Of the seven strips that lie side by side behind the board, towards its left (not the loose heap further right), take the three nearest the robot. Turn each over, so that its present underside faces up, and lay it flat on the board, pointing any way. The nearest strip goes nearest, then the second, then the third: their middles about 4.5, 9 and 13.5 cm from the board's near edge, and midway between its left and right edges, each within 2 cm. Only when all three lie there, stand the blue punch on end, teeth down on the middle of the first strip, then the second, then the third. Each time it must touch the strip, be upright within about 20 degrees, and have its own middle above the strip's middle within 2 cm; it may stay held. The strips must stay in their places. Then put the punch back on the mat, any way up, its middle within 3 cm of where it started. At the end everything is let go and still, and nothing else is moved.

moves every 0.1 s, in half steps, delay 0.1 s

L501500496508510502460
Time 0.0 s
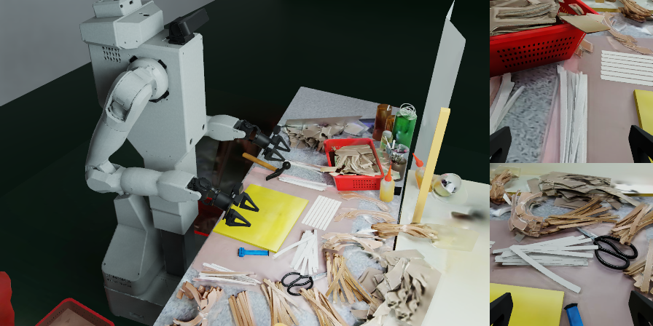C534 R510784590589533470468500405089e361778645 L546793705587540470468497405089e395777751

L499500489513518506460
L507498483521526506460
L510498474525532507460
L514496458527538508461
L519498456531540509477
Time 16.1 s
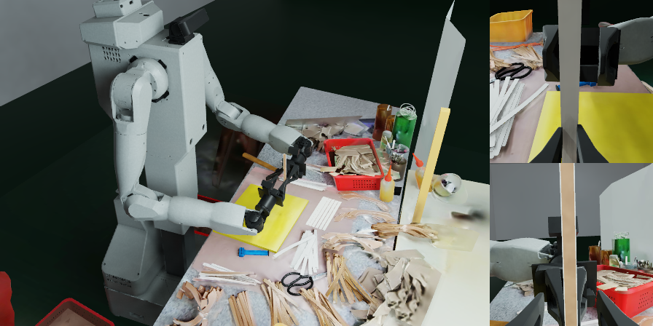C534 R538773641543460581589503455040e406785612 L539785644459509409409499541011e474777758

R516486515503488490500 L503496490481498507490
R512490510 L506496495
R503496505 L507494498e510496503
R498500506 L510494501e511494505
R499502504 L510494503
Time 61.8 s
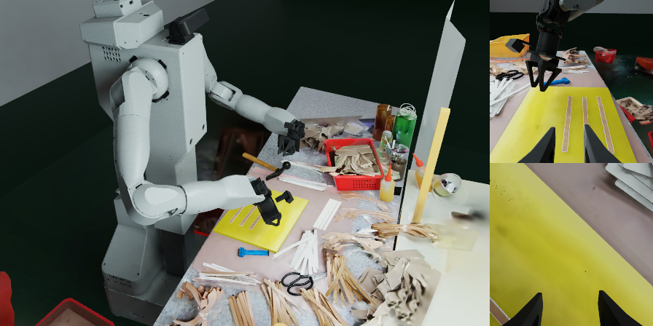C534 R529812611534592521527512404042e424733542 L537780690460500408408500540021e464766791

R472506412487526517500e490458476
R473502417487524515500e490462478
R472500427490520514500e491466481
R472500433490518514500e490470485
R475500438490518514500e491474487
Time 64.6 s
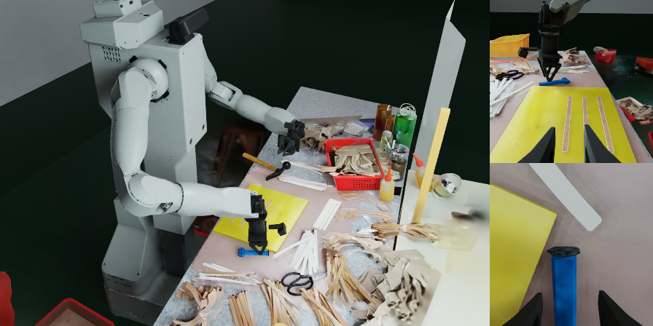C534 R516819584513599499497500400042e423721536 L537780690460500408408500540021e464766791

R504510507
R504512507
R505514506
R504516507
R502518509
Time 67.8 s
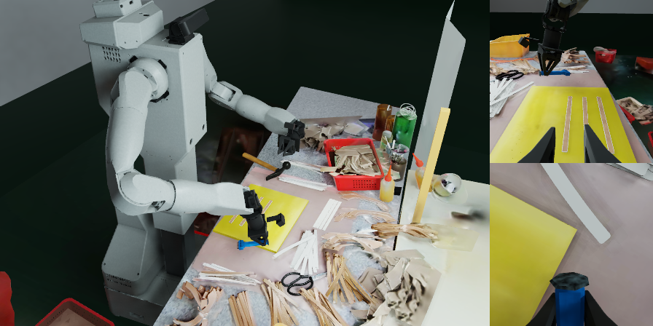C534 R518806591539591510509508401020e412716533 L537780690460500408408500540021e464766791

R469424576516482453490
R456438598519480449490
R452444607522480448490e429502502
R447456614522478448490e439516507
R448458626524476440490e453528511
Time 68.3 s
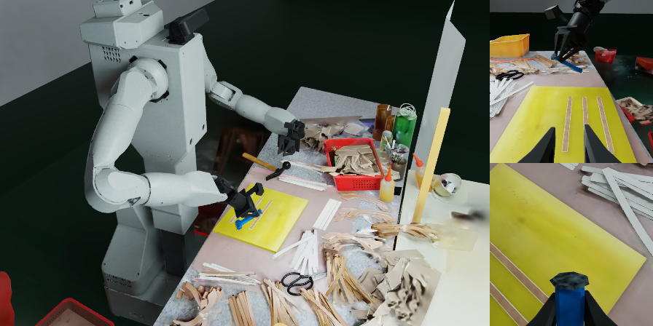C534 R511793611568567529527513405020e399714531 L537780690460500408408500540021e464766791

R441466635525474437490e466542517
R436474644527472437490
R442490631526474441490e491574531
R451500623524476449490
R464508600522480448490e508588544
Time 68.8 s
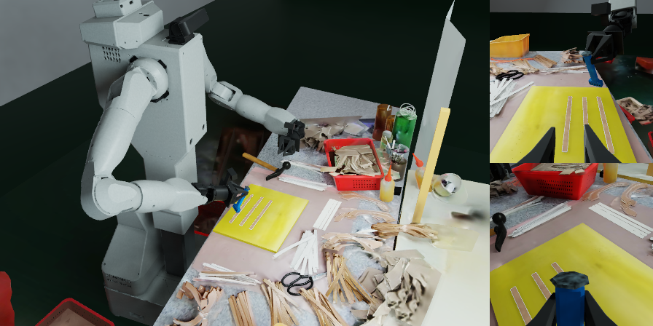C534 R499787639583519553553508415020e394725536 L537780690460500408408500540021e464766791

R474524582519482458490
R486534546517486465490
R493538523512488472490
R502524509507494483490e494540527
R505512504502498494490e486524519
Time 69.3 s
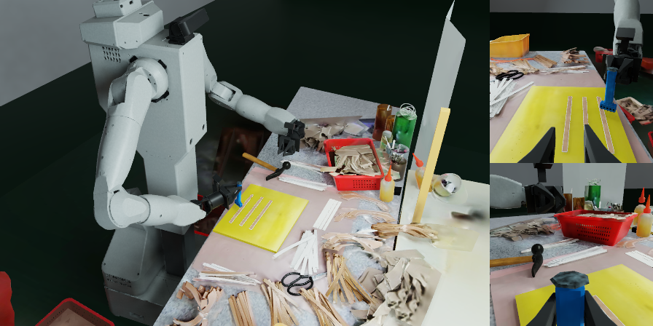C534 R497795649577490562563499422020e396740544 L537780690460500408408500540021e464766791

R498500508
R488504511
R498496506
R503494505
R505492504
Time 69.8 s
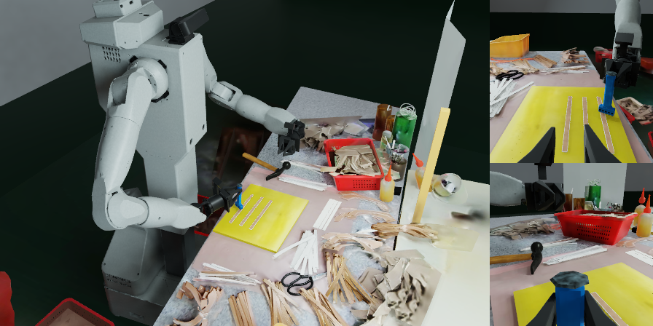C534 R495796649578490562563501422020e394742545 L537780690460500408408500540021e464766791

R503492503
R504494501
R504494501
R501496502
hold
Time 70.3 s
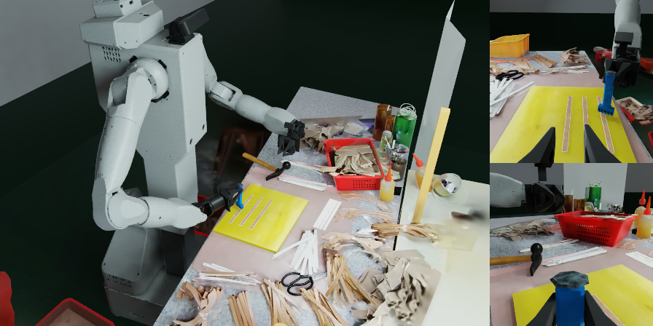C534 R496796649577489563563500422020e395742546 L537780690460500408408500540021e464766791

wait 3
R501502504
R503504509
R503504509
R503508505
R500514500
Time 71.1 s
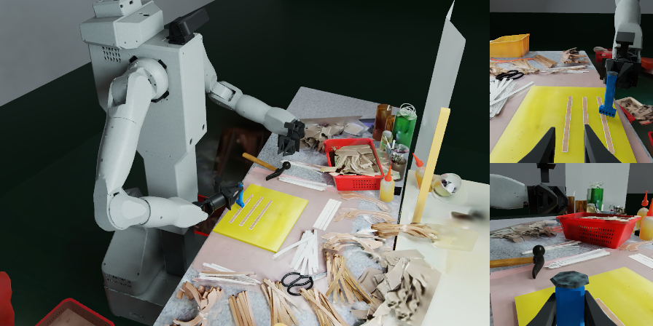C534 R496795651577489563563500423020e395744546 L537780690460500408408500540021e464766791

R498518499
R498518499e488514511
R498518499e488514513
R493520502
R490522505
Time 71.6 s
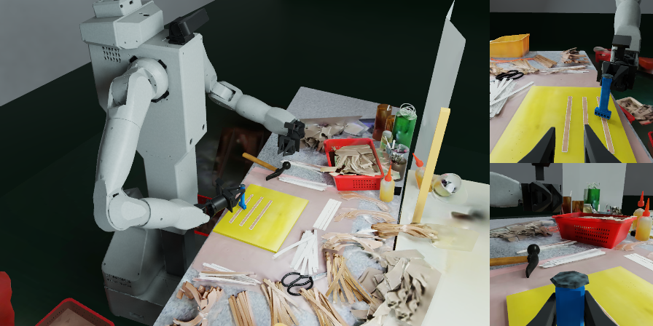C534 R498797651577487562563500422020e395746548 L537780690460500408408500540021e464766791

R493522504
R493522502
R493526502
R500500500500500500490
hold
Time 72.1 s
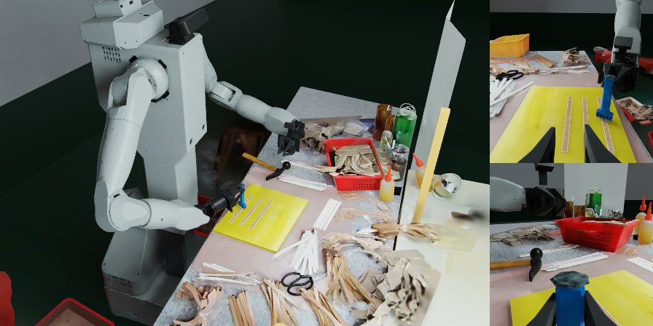C534 R498797651577485562563500422020e395746549 L537780690460500408408500540021e464766791

R498506499
R497512497
R497510495
R499512496
R499512496
R498508499
R498506499
R498506499
R498504499
R498504499
R498504499
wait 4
R498494499
R498484499
R504470499
R511462493
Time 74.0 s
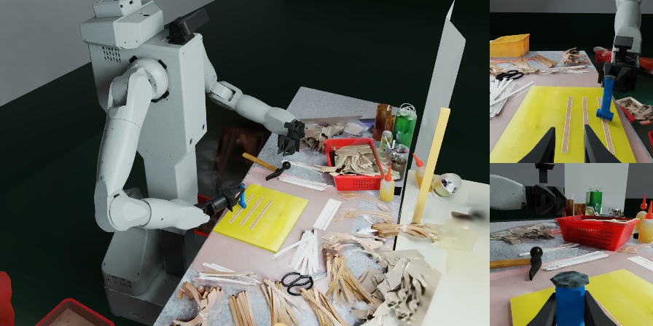C534 R498797652577488563563500422020e395746548 L537780690460500408408500540021e464766791

R527458487
R542458483504500495490
R552468478502502492490e514502502
R552480480502500494490e513508506
R535498487
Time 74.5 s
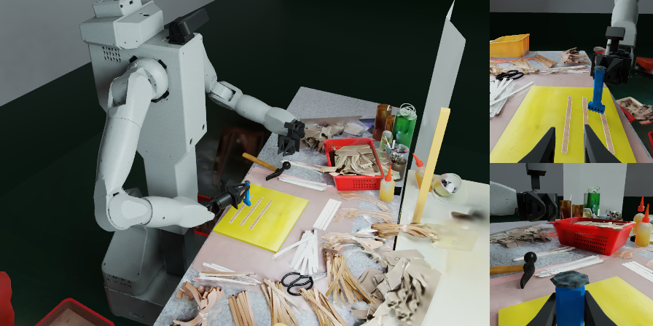C534 R506791647577487563563499422020e396744547 L537780690460500408408500540021e464766791

R517512499
R510512503
R508508502
R505504504504500495490
R505506504
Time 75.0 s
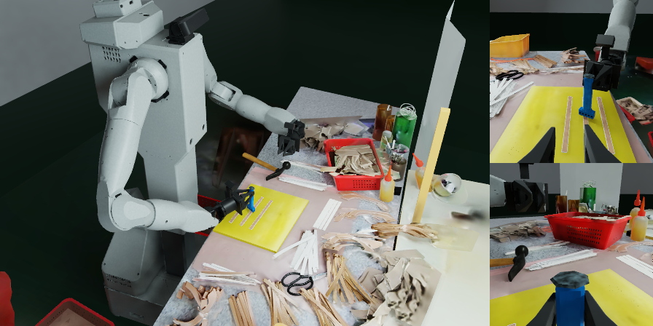C534 R508797646577488563563500422020e398747549 L537780690460500408408500540021e464766791

R503506505e494518515
R503506503e489518516
R501506504
R499504504
R501502502
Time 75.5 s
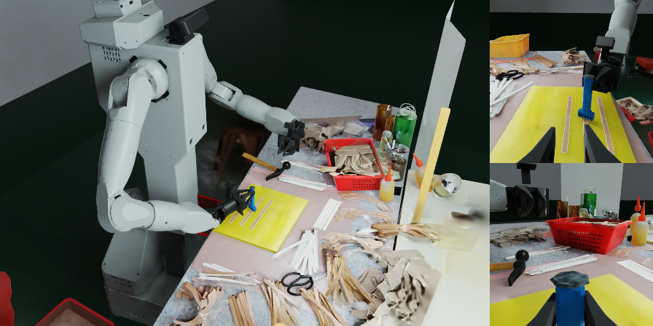C534 R508797647576485563563500423020e397749551 L537780690460500408408500540021e464766791

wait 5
R501492502
R501484502
R506470500
R511460493
R524456484
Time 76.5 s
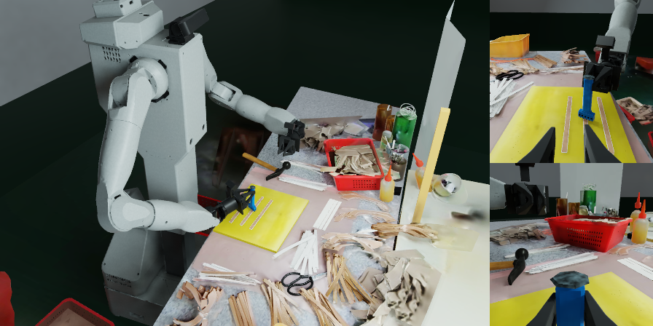C534 R508797648577488563563501423020e397749550 L537780690460500408408500540021e464766791

R537456475
R548466472e511500499
R547478474e511506505
R532494482
R514506496
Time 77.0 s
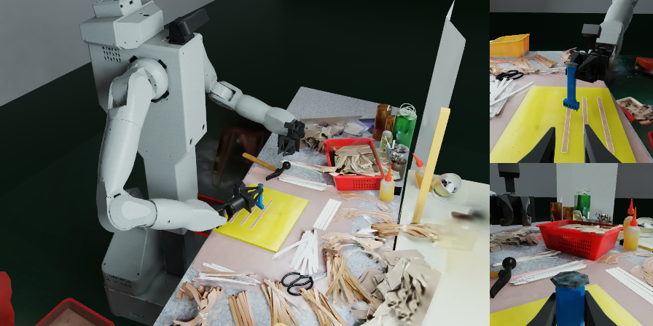C534 R517792641577488563563499422020e398747549 L537780690460500408408500540021e464766791

R508506500
R506506502
R506504502
R505504504
R506504502e494516515
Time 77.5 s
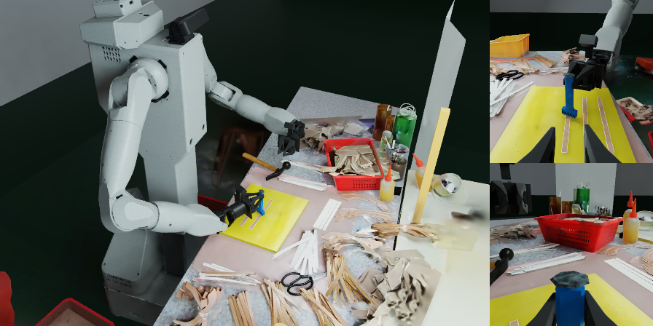C534 R518797641577487563564500423020e399750551 L537780690460500408408500540021e464766791

R505502504e491518516
hold
R497500503
hold
hold
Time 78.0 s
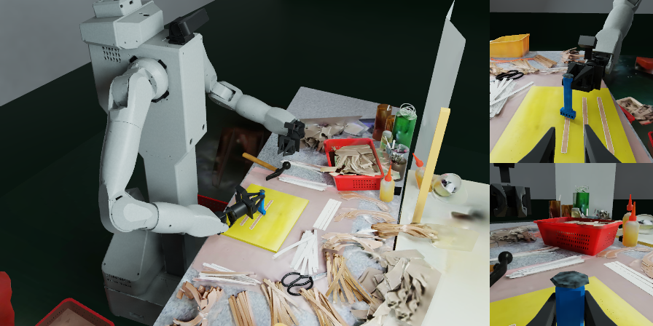C534 R518797641577485563563500423020e398751552 L537780690460500408408500540021e464766791

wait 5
R502494501
R502490501
R500480500
R501472498
R502460486497506512490
R502450473494510521490
R502452444489514530490
R511456422486516533490
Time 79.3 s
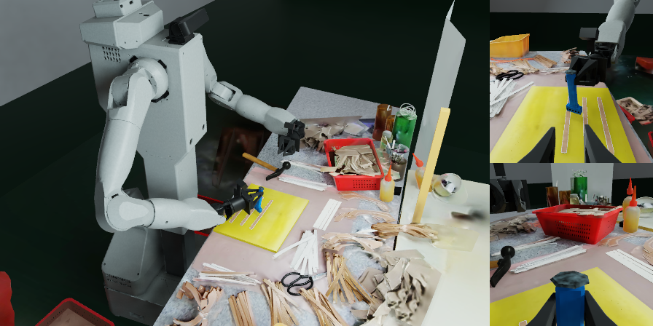C534 R517793638581507558557508419020e395743546 L537780690460500408408500540021e464766791

R510470403482518539490
R508482396481518544490
R507494392479518548490
R510498390479520548490
R512508389479522550490
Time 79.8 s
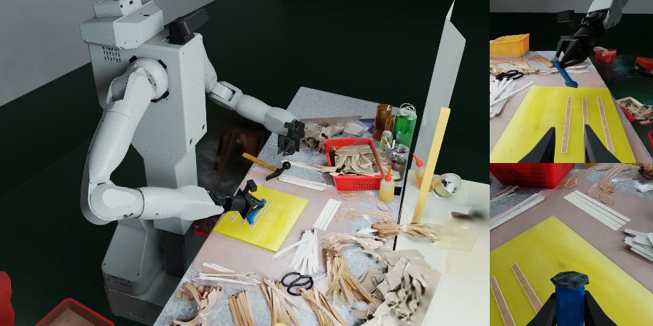C534 R517795615577549542539515409020e392729538 L537780690460500408408500540021e464766791

R511514393478522552490
R511526399479520550490
R514532404481520549490
R514544417481522549490
R517550436483520545490
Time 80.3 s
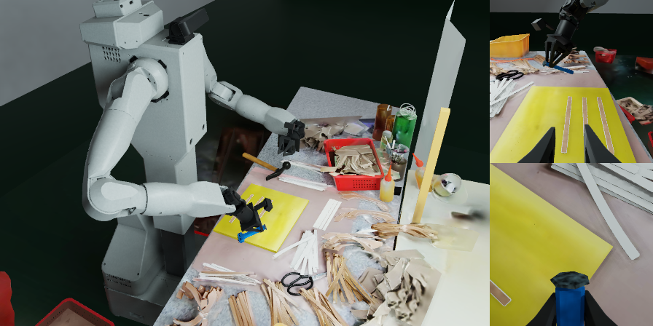C534 R516806590547587516513511401020e399726536 L537780690460500408408500540021e464766791

R516552461486516540490
R514554473489514538490
R514548488490512533490e577516515
R515542498490510526490e578504511
R518522495494508515490e560490501
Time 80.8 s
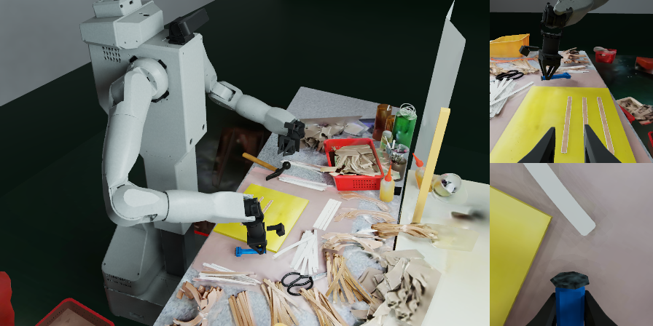C534 R514823584515599502500502400020e412733540 L537780690460500408408500540021e464766791

R528504491
R529494488498502493490
R511500493e517476491
R503504497e519470487
R508498494
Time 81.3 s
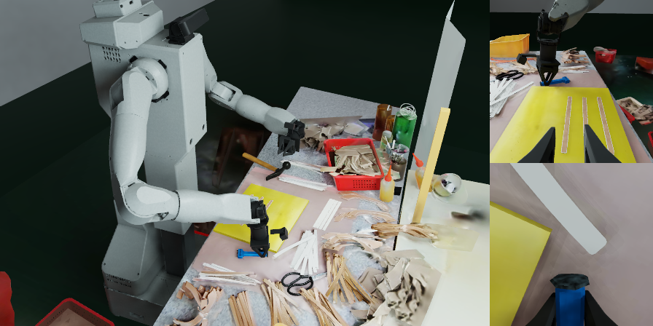C534 R518825584514599500500500400020e419731540 L537780690460500408408500540021e464766791

R510494488
R505496491
R504496495
R504496495
R504496493
R502496494
R503496497
R503498497
R501498496
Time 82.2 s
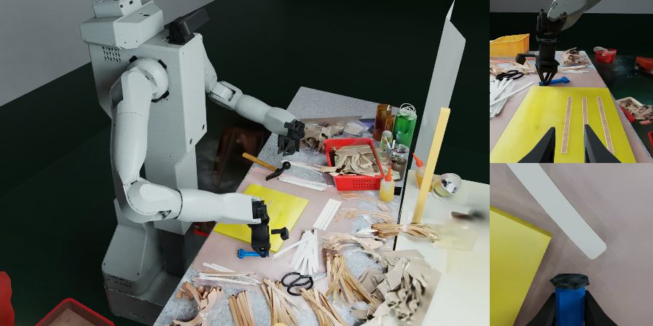C534 R518825584515599500499501400020e421729539 L537780690460500408408500540021e464766791

hold
hold
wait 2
R500500500499500502515
R500500500499500502515
R499500502500500500513
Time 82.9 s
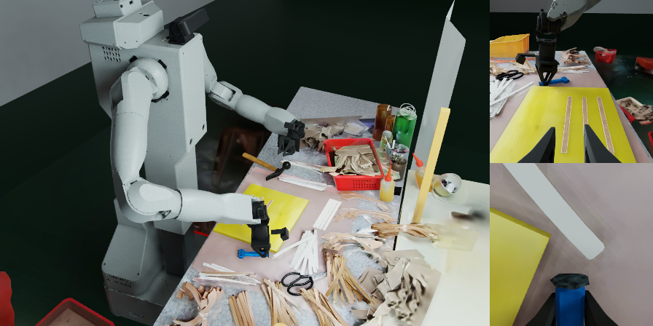C534 R518825583515599501498501400032e421729539 L537780690460500408408500540021e464766791

hold
hold
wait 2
R502492501
R500486500
R496470499
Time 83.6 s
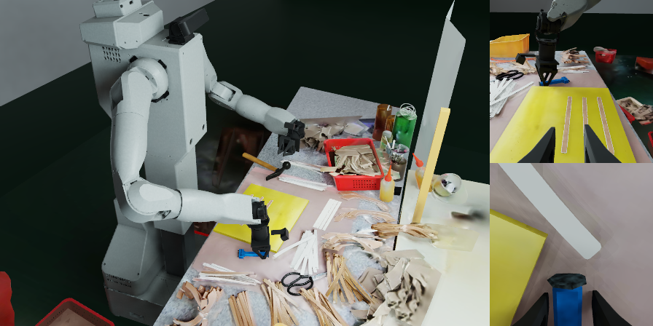C534 R518825583514599500498500400033e421728538 L537780690460500408408500540021e464766791

R495454496e504454478
R495444496e505444475
R500436492e503442476
R507442492
R509460490
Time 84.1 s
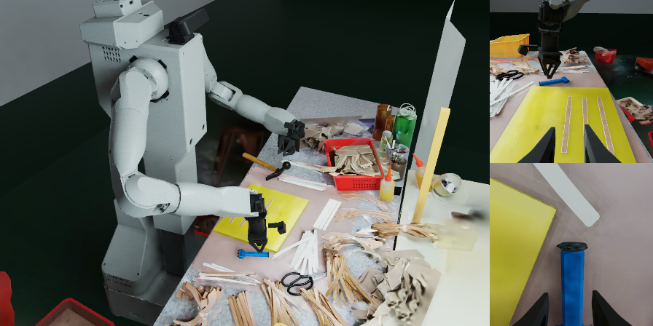C534 R517813583514599500499500400033e421721535 L537780690460500408408500540021e464766791

R501486496
R491502502e501490496
R493502502e503492497
hold
R509490497
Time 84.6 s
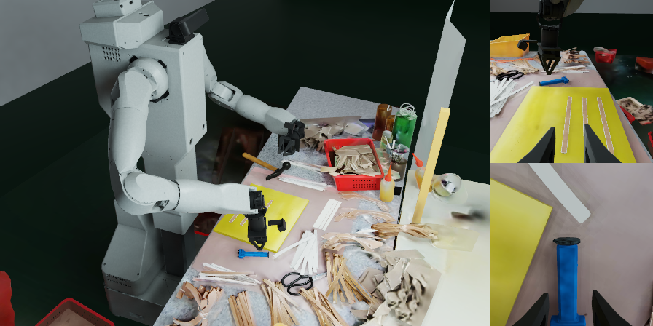C534 R516813583514599500498500400033e421718534 L537780690460500408408500540021e464766791

R505496497
hold
hold
hold
hold
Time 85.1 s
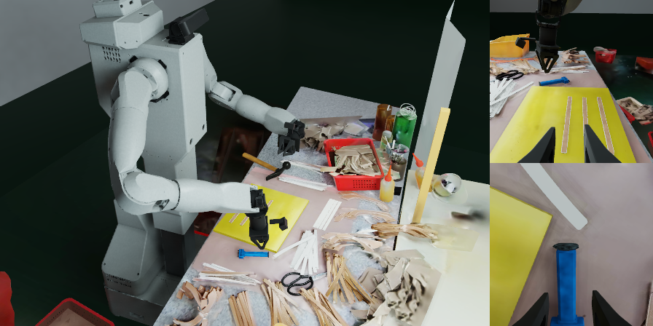C534 R516812582514599500498500400033e421718534 L537780690460500408408500540021e464766791

hold
hold
hold
hold
hold
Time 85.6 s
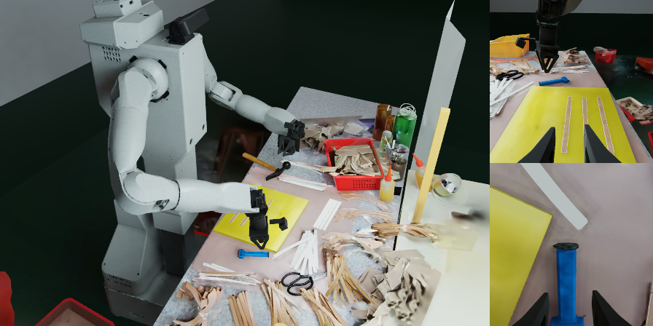C534 R516812582514599500498500400033e421718534 L537780690460500408408500540021e464766791

hold
hold
hold
hold
hold
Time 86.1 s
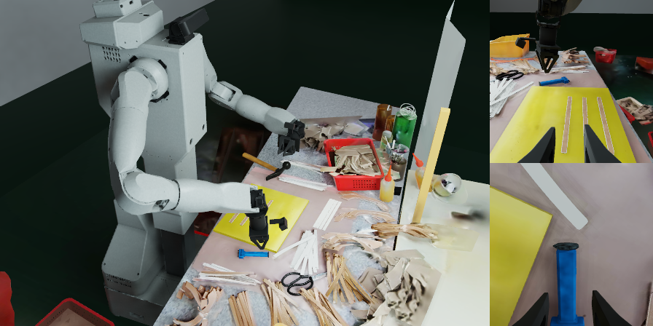C534 R516812582514599500498500400033e421718534 L537780690460500408408500540021e464766791

done
